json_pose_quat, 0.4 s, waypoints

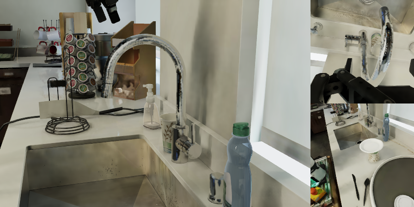R 494 363 409, 36 9 -93, -19 98 2, 88. Camera 337 -516 416, 29 93 -24, 95 -30 0
{"arm": {"position": [0.494, 0.363, 0.409], "rotation": [0.189, -0.094, 0.977, 0.027], "gripper": 0.088}}

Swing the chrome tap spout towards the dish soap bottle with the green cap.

{"arm": {"position": [0.503, 0.384, 0.417], "rotation": [0.200, -0.095, 0.975, 0.021]}}
